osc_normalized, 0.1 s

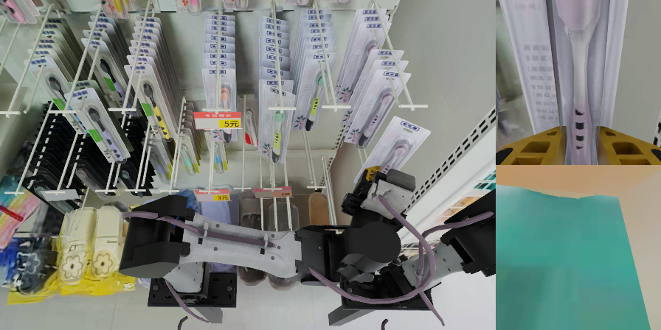R 270 -508 789, 83 -1 -56, -3 -100 -2, 94. L 144 -148 816, 92 -40 0, -40 -92 -3, 18. Camera -151 80 1371, 49 2 -87, 1 -100 -2

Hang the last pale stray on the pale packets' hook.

[0.000, 0.000, 0.000, 0.000, 0.000, 0.000, -1.00, 0.010, -0.007, -0.010, 0.004, 0.000, 0.027, 1.00]
